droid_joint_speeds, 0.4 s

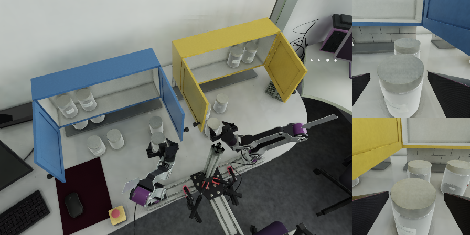R joints 62 58 6 19 54 27, 231 -171 119, 94 5 -34, 6 -100 2, 87. L joints -47 68 7 35 -39 -15, 263 177 111, 93 -9 -35, -10 -100 -1, 87. Camera -294 315 1273, 49 -21 -85, -38 -92 1

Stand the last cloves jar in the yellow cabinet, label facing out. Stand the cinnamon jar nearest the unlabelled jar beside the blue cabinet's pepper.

[-0.35, 0.65, -0.01, 1.01, -0.35, -0.32, 0.00, 0.20, 0.59, 0.06, 0.71, 0.23, 0.14, 0.00]
